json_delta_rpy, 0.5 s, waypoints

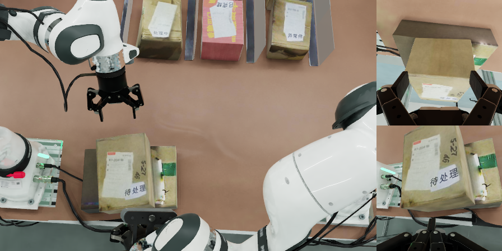R -196 132 223, 40 38 -83, 6 -92 -39, 0. L 92 192 216, -54 -3 -84, 16 -98 -6, 89. Camera -231 -14 1160, 31 0 -95, 4 -100 1

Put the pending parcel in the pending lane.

{"right": {"position": {"x": 7.2, "y": 7.7, "z": -67.9}, "rotation": {"roll": 0.8, "pitch": 0.5, "yaw": 0.0}}, "left": {"position": {"x": -13.8, "y": -2.7, "z": -71.9}, "rotation": {"roll": 0.5, "pitch": 0.3, "yaw": -1.0}}}
